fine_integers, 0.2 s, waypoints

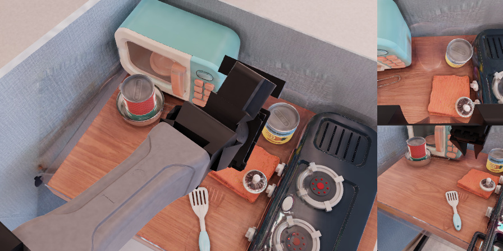R 355 -57 120, 57 -3 -82, -3 -100 1, 31. Camera 81 -127 749, 40 21 -89, 47 -88 0
35489,-5707,12042,29813,-361,9265,3134

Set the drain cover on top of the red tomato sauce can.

33876,-10415,10161,30670,68,6977,3358
